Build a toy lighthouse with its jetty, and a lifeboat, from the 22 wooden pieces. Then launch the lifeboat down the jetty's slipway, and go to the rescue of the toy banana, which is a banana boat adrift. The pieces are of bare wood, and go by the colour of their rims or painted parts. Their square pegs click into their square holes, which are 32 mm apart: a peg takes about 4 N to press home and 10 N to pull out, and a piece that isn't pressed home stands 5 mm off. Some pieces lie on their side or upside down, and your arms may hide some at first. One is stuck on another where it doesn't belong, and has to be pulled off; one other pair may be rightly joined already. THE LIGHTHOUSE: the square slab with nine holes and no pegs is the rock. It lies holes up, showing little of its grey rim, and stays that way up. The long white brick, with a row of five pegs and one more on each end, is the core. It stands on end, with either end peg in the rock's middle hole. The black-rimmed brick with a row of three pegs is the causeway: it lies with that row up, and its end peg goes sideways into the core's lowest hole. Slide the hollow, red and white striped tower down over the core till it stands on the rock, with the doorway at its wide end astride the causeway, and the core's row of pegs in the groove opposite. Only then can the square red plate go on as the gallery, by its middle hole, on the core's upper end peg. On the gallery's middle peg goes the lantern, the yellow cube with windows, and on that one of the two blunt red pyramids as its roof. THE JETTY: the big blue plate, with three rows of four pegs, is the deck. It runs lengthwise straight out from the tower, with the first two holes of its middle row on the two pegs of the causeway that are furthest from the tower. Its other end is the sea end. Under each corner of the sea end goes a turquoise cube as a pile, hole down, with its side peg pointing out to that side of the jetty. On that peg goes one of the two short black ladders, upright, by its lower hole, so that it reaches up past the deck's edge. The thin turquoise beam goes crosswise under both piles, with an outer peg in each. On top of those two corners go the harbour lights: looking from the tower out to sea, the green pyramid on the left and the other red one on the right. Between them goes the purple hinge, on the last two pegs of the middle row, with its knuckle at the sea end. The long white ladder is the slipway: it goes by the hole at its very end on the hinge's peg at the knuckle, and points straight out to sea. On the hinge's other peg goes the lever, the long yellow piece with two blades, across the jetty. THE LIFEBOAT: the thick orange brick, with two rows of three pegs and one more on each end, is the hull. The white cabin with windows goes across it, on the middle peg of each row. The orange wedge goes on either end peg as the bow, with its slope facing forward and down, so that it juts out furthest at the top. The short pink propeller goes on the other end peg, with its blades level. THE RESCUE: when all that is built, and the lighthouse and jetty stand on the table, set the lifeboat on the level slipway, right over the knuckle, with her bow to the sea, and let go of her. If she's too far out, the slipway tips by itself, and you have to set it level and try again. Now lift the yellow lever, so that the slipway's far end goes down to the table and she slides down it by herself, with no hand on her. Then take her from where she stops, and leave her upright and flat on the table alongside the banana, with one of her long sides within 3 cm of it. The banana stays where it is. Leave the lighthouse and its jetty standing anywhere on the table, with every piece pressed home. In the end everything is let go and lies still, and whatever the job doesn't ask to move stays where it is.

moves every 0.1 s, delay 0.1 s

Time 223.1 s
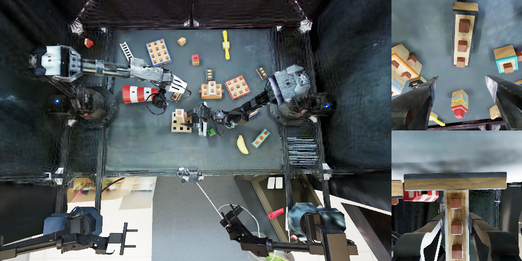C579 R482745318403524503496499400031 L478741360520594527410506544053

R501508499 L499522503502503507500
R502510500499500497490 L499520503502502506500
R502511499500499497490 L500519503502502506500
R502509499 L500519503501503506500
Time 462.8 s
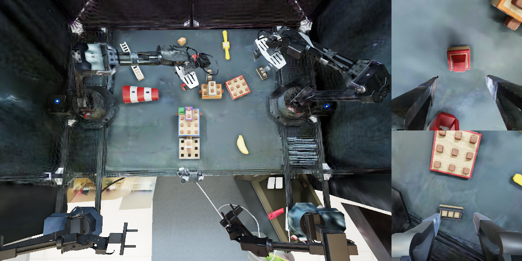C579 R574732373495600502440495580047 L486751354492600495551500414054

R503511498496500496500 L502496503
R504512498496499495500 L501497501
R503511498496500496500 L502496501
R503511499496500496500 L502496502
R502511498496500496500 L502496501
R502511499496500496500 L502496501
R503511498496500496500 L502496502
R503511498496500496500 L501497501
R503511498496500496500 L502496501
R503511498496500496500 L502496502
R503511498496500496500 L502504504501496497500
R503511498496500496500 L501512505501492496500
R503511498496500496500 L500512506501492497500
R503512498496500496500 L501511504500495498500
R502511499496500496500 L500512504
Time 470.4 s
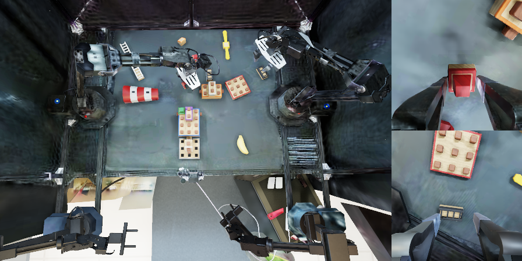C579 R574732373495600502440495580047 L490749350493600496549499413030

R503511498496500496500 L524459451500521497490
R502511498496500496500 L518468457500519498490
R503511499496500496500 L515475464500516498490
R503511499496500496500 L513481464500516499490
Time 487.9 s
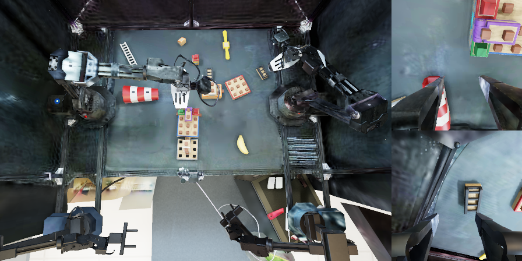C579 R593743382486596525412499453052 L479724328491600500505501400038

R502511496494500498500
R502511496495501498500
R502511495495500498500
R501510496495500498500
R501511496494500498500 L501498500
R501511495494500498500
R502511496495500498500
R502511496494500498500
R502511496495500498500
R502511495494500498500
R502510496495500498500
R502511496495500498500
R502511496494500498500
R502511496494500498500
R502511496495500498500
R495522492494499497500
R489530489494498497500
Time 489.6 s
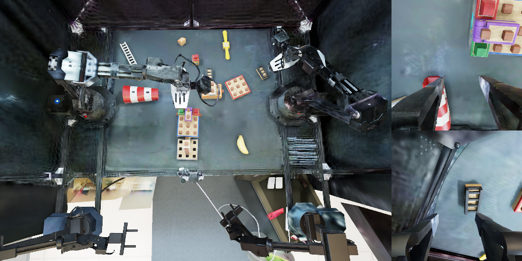C579 R593744382486596525411499454052 L479723328492600500505501400038

R486534486494497496500
R491527488495497496500
R496526491495498496500
R499525494495499497500
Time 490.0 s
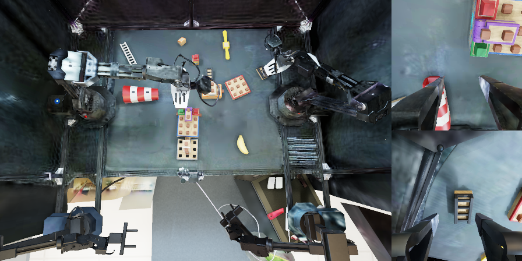C579 R588750380486596524412499452052 L479723328492600500505501400038

R500525495495499497500
R500523495496499497500
R501520493495500497500
R502519493495500497500
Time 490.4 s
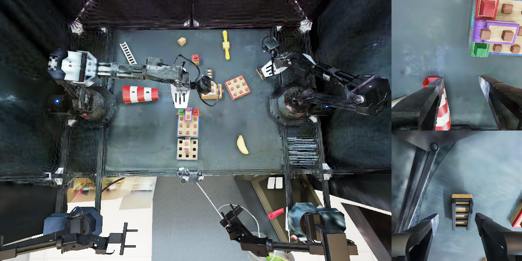C579 R587754380486596524412499452052 L479723328492600500505501400038

R503519495495500497500
R504520495495500497500
R504520495495500497500
R504517495496500497500
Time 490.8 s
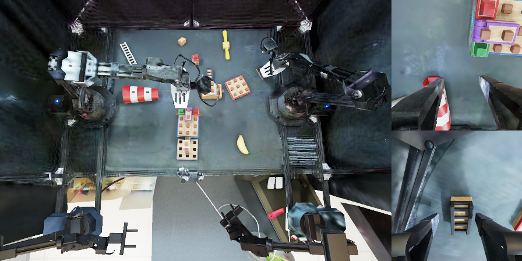C579 R587757381486596524412499452052 L479723328492600500505501400038

R506515493495500497500
R505513493495500497500
R505513492495500497466
R506513492495501497466
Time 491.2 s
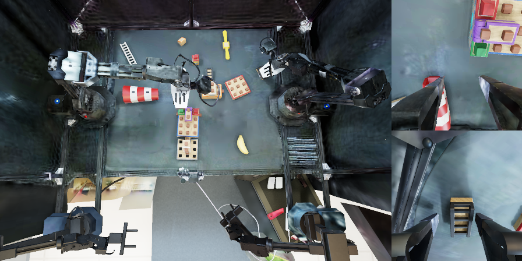C579 R586758381486596524413499452041 L479723328492600500505501400038

R505512493495500497479
R505512493495500497489
R506512491495501497489
R506512492495501497489
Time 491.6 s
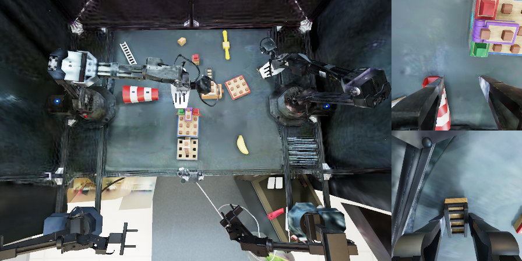C579 R586758381485596524412499452031 L479723328492600500505501400038

R506512492494500497490
R505512492495500497490
R505511493495500497490
R506512492495500496490
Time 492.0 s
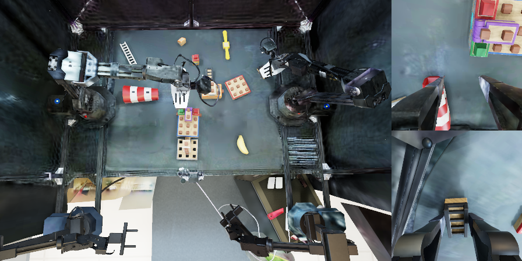C579 R586758381485596524412499452031 L479723328492600500505501400038

R505512493495501496490
R505511493495500497490
R504511493495499497490
R505511492495499497490
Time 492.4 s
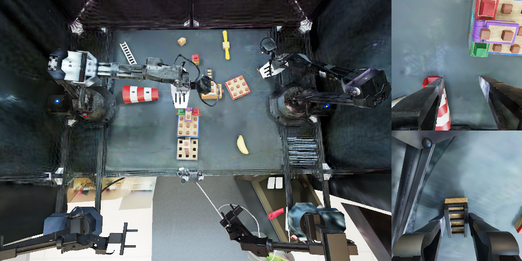C579 R587758381485596525412499452031 L479723328492600500505501400038

R505512491495500496490
R506512492495500497490
R506512492494500496490
R505512492494500497490
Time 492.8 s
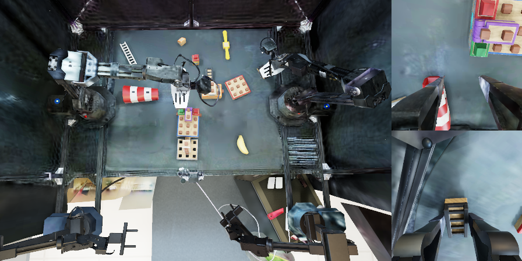C579 R587758381486596525412499452031 L479723328492600500505501400038

R505512492495500497490
R505511493495500497490
R505511493495500497490
R505512492495500497490
R505512492495500497490
R505512493495500497490
R505512492494500497490
R505512493495500497490
R505512491495500496490
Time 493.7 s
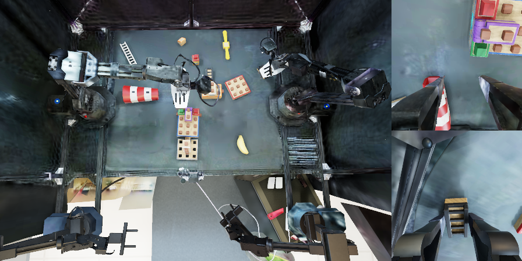C579 R587758381485596524412499452031 L479723328492600500505501400038

R505511492495500497490
R505512492494500497490
R505512492495500497490
R506512492495500496490
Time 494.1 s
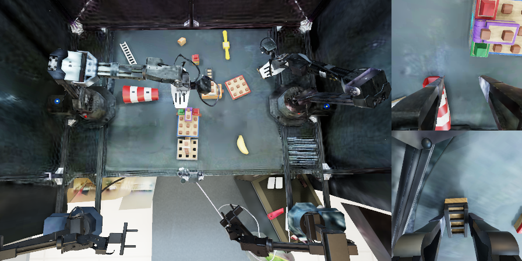C579 R587758381485596524412499452031 L479723328492600500505501400038

R503498494495499497490
R500485497496499498490
R486474508497497499490
R473470517497495499490
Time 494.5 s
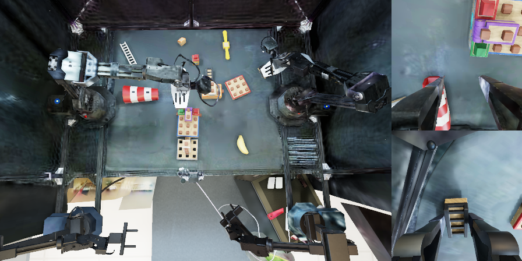C579 R586752382485596524412499452031 L479723328492600500505501400038

R467475520497494498490
R467482519497493498490
R467487520498494498490
R478496514498496498490
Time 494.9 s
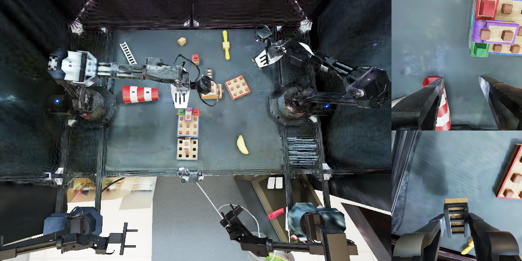C579 R574741389483596524416498445031 L479723328492600500505501400038

R477497512497496497490
R472496513497495497490
R465493515498494498490
R462494515498494498490
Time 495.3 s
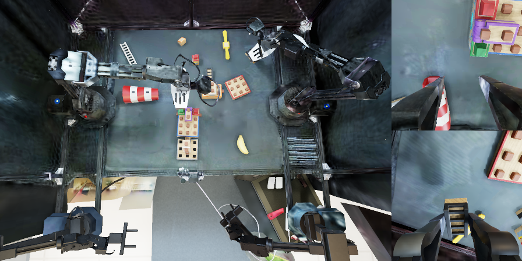C579 R565736393482595523419499441031 L479723328492600500505501400038

R461496514497494498490
R460497514497494498490
R460499512498494498490
R458500510498494498490
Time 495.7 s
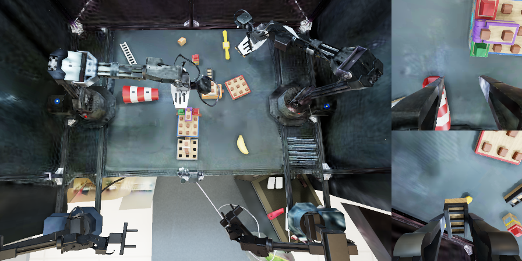C579 R552731397480595522424499435031 L479723328492600500505501400038

R458501509498494498490
R457504507498494497490
R456506506498494497490
R456507505498494497490
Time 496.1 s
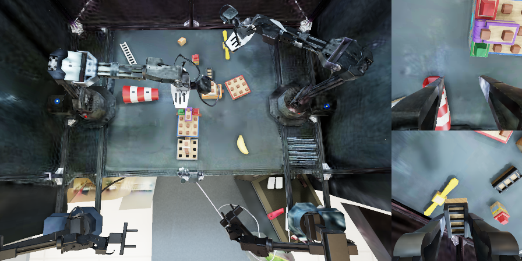C579 R538728399478595521428499430031 L479723328492600500505501400038

R455510504499494498490
R455514501498494498490
R456515501499495498490
R457518498499495498490
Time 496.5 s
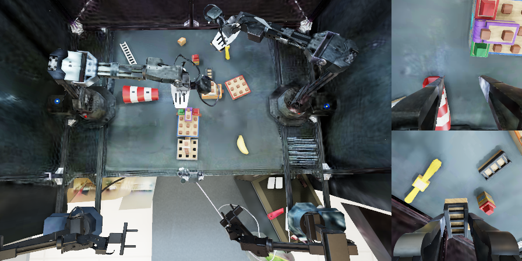C579 R523728400477595519433499426031 L479723328492600500505501400038

R456520496499494498490
R457521495498494498490
R458522494499494498490
R458524492499494498490
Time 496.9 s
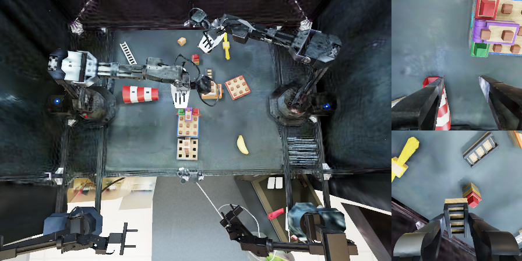C579 R509731398476595518438499421031 L479723328492600500505501400038

R459524491499495498490
R460525489499495498490
R460526488499495498490
R462526488499495498490
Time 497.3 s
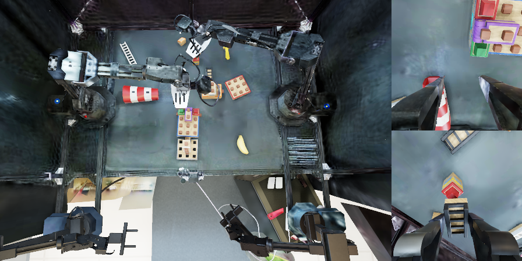C579 R496735394475595516443499418031 L479723328492600500505501400038

R463529485499494498490
R463530484500494499490
R464529483500495499490
R469532483500495498490
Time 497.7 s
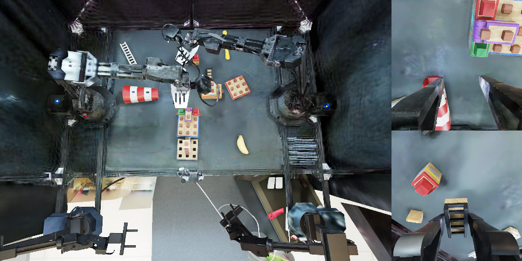C579 R484742388474596515449499414031 L479723328492600500505501400038

R475533486500496498490
R481531489500497499490
R486526493
R492525496
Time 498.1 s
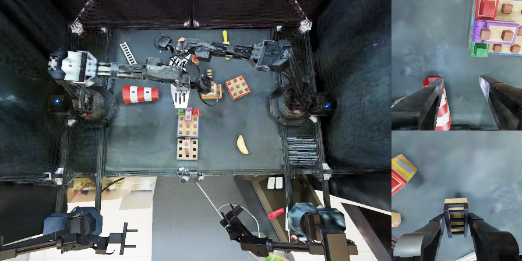C579 R477748384474596514452500412031 L479723328492600500505501400038

R496524498
R499524499499500498490
R502525498499500497490
R502525497499499497490
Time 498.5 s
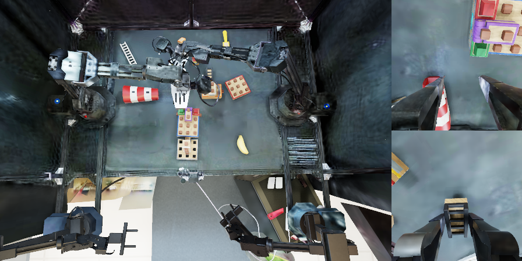C579 R476751384473595514452499412031 L479723328492600500505501400038

R502521499
R503523498499500497490
R503523499
R504526497499500497490
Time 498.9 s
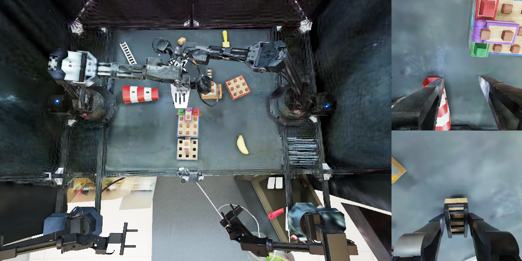C579 R475753384473595514452499412031 L479723328492600500505501400038

R503522498499499497490
R503519498499499497490
R503518498499500497490
R502515498
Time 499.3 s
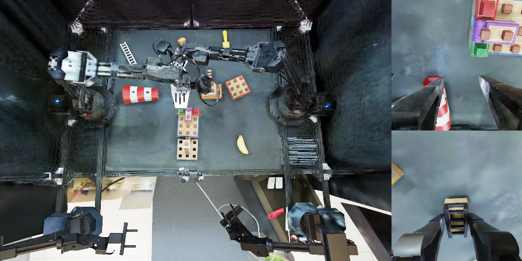C579 R475755384473595514452499412031 L479723328492600500505501400038

R503516498
R503515498
R503516498
R504517499499500497490
R502512499
R502511499
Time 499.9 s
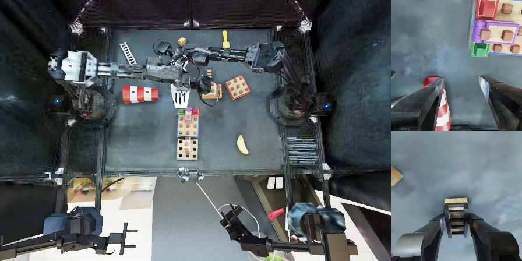C579 R476756384474596514452499412031 L479723328492600500505501400038

R502511498
R502510498
R501509499
R501509499
R501509499
R501510499
R501510498
R501507499
R501506498
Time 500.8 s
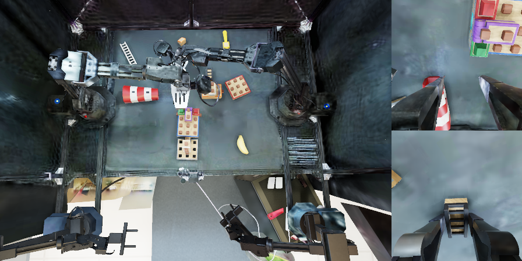C579 R476758384475596513452500412031 L479723328492600500505501400038

R501505499
R501505499
R501505499
R502506499
R501505499
R500504499
R500505498
R500505499
R500503499
R500504499
R501504499
R500502500
R501503500
R500503500
R500504498
R500503499
R499502498
R500504498
R500503500
R500503500
R500502500
R500504499
R501504500
R500504498500499499517
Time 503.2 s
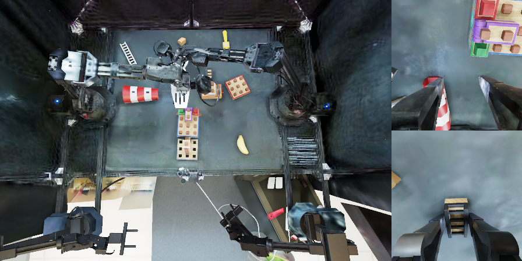C579 R476758384475596513452500412031 L479723328492600500505501400038

R500503500500500499517
R500502499500500500513
R500502499
hold
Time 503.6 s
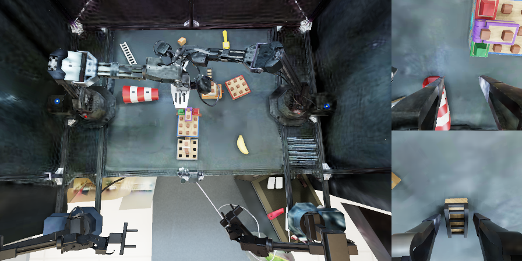C579 R476758384475596513452500412046 L479723328492600500505501400038

R499502500
R500503499
R506500496499499497500
R511499492498498494500
R519490496495505494500
R526484500493512495500
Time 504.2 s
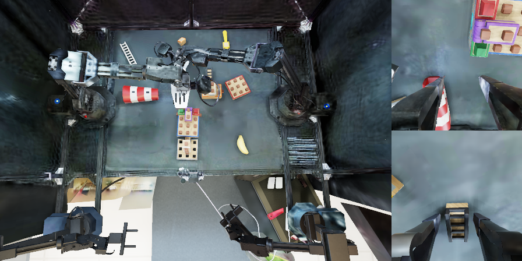C579 R480759382481598511451500413046 L479723328492600500505501400038

R527480504491518497500
R528480509491520498500
R528484509491521497500
R528485507491521497500
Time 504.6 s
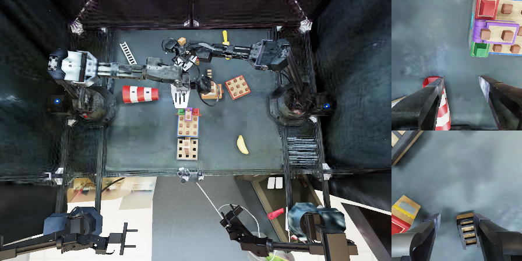C579 R490756382488599504433495426046 L479723328492600500505501400038

R527485503491520497507
R526485503492520497507
R527486501491520496500
R527487501491520496500
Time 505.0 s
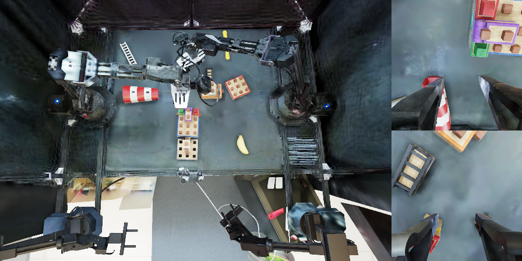C579 R499753382493600495417492445053 L479723328492600500505501400038

R527486500491520496500
R527486500491519495500
R526486498491519495500
R526486498491520495500
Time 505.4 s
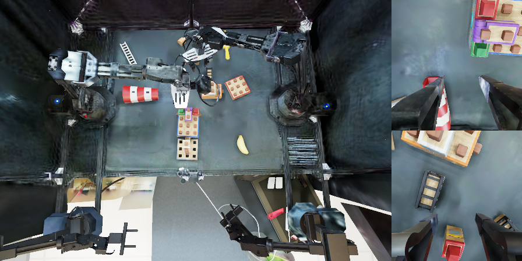C579 R508750381497599486406493467053 L479723328492600500505501400038

R525487497492518495500
R521488497492516496500
R518490496493513496500
R513496497495509497500
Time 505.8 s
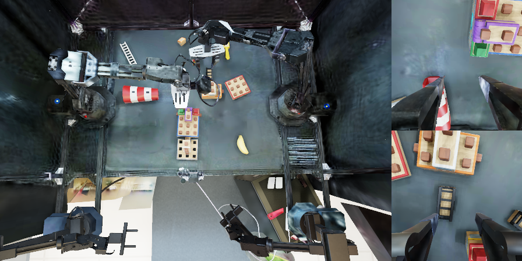C579 R516747379500597477401497487053 L479723328492600500505501400038

R510500498497507498500
R508503498498505499500
R507502498498505499500
R507503499498505499500
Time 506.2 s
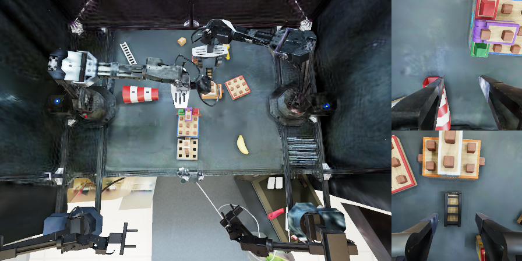C579 R518748377501597474400499494053 L479723328492600500505501400038

R507503499498506499500
R506502501498504499500
R503499501
R503498502
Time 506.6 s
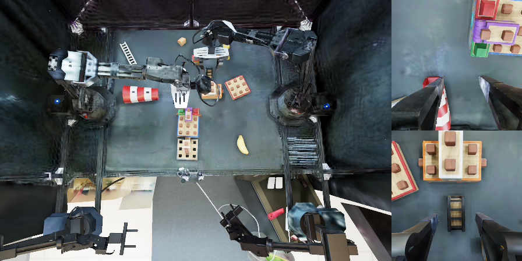C579 R519749376501596472400500498053 L479723328492600500505501400038

R503498502
R502499502
R503499503
R502498502
R502498502
R502498502
R502498502
R503499502
R502498502
R502499502
R503499503
R503499502
R503499502
R497492513505498500500 L488500498499500500500
R491484524510495500500 L476502496
R486477530513494501500 L469501496499501500500
R486477528512495501500 L470500498
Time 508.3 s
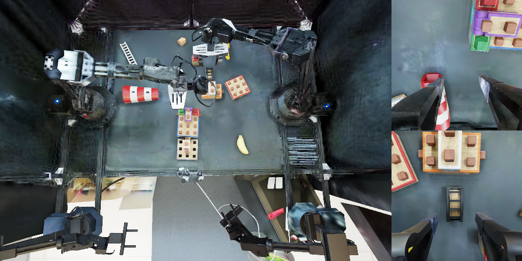C579 R517745382501598481400499494053 L473725328491600500505500400038

R488481523510496501500 L475500498
R492490514506498501500 L483500497
R495492511505498500500 L492499497
R495491511505498500500 L496499498
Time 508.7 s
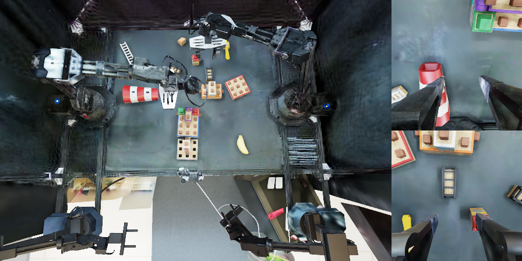C579 R515740388500599490400499491053 L468725328491600499505500400038

R494491511505498500500 L498498497
R494492509504498500500 L498499497
R495494508504498500500 L498499498
R496494508503499500500 L498499498
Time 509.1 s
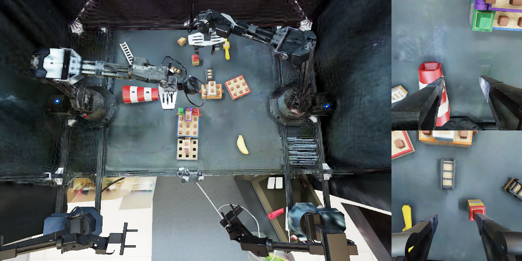C579 R513736391499600495401499489053 L467725328491600499505500400038

R495494507503498500500 L498499498
R496494508503499500500 L498498498
R495496506503499500500 L498498497
R496498505 L498499498
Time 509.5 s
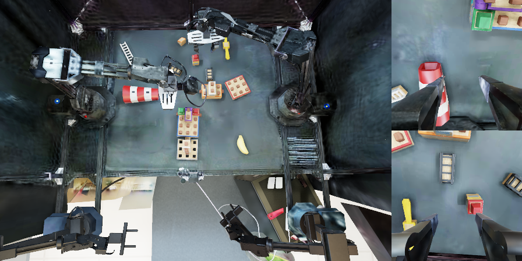C579 R513734393499600498401499488053 L467725328491600499505500400038

R498500503 L498499498
R498501501 L499499498
R497500501 L499499498
R498501502 L499499498
R499501501 L499500498
R498501501 L499499498
hold
R498500502
hold
R498501502
R498499502
R498500501
